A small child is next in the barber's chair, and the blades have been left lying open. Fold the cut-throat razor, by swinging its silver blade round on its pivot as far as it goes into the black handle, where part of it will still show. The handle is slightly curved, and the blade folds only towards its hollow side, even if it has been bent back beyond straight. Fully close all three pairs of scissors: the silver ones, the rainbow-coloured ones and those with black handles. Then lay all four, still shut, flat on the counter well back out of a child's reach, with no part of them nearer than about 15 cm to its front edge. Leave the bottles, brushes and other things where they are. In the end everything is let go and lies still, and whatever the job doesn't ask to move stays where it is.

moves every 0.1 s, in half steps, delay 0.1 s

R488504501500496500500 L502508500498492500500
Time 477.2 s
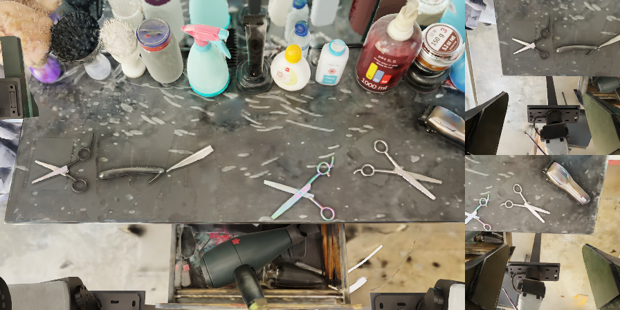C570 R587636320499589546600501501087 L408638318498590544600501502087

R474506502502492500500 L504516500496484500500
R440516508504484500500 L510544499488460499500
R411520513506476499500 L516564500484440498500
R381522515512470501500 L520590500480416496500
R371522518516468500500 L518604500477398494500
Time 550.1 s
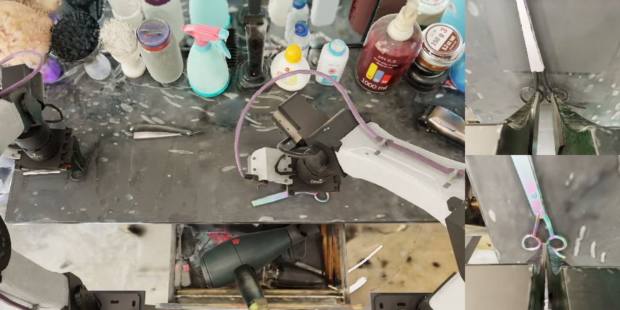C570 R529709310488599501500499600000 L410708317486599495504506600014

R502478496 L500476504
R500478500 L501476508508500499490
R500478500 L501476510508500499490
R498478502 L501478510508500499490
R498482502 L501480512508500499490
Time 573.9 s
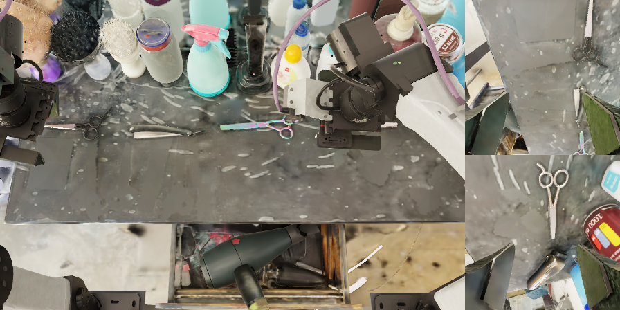C570 R544682331490598519507481598080 L409674318469595499513505599086

R502456436462502502500
R501478452472502503500
R501488464480502504500
R500488474486504505500
R496488482490504505500
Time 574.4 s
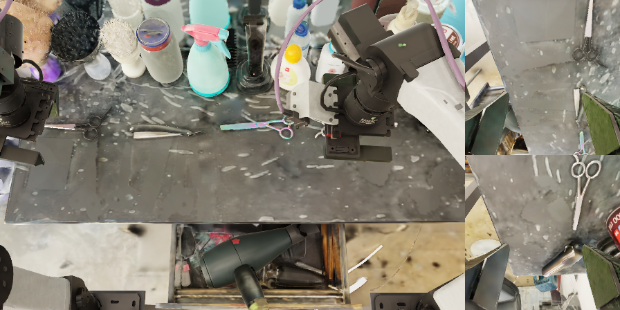C570 R545677323492600504506496600086 L409674318469595499513505599086

R497488488492504505500
R495488490495504507500
R495490492497504506500
R497492494
R500494496
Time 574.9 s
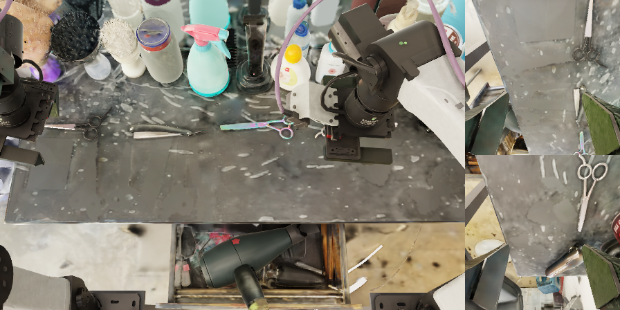C570 R544676321490599501506500600086 L409674318469595499513505599086

R500494500
R502496502
R502496502
R502498502
R502498502
R502498502
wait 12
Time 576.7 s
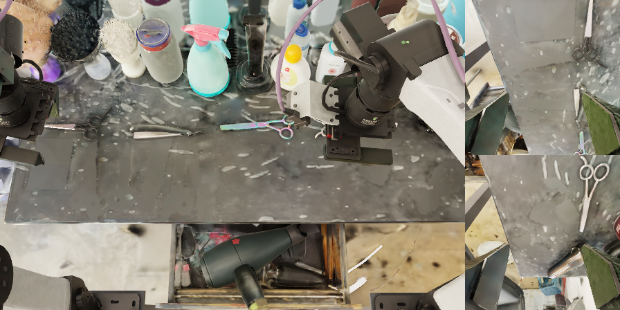C570 R544676321489599500507500600086 L409674318469595499513505599086

hold
hold
hold
hold
hold
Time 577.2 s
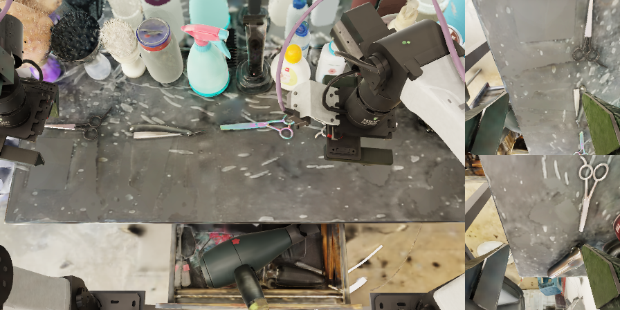C570 R544676321489599501507500600086 L409674318469595499513505599086

done
